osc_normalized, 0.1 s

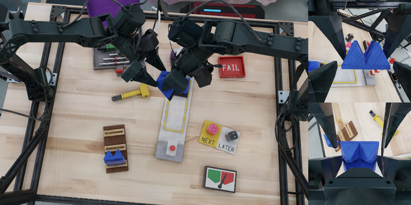R 16 4 207, -37 53 -77, 79 -26 -55, 64. L 30 34 213, -52 -76 -39, -79 26 55, 79. Camera -258 27 964, 26 2 -97, 8 -100 0

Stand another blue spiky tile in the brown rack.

[0.000, 0.000, 0.000, 0.000, 0.000, 0.000, -0.32, -0.008, -0.009, -0.007, 0.000, 0.000, 0.000, -1.00]
